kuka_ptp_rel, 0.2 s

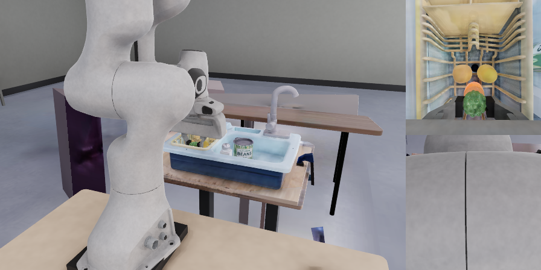R joints 5 0 -1 -167 2 166 50, 337 22 81, -1 0 -100, -4 -100 0, 28. Camera -474 -352 467, 85 36 -37, 39 -92 -1

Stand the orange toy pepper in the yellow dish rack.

PTP_REL {A1 -0.02, A2 0.03, A3 -0.02, A4 0.06, A5 0.00, A6 -0.03, A7 -0.02}
GRIP(24.3)
